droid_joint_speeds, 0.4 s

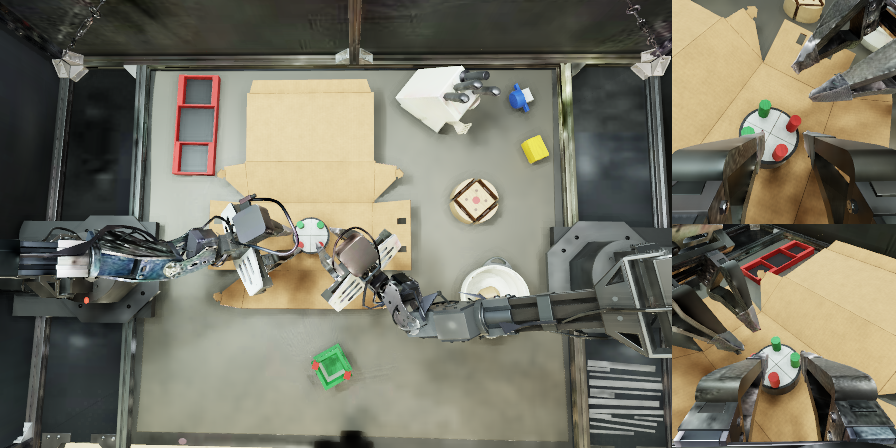R joints 11 20 24 88 -45 -52, 55 44 105, 58 65 -49, 72 -69 -6, 28. L joints 2 -11 59 -53 -10 31, 51 107 94, 18 -74 -65, -89 -41 22, 29. Camera 4 4 860, 10 3 -99, 2 -100 -3

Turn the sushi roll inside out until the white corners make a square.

[0.10, 0.13, -0.16, 0.26, -0.14, -0.19, 0.57, -0.57, 0.20, -0.05, -0.83, -0.84, 0.21, 0.58]
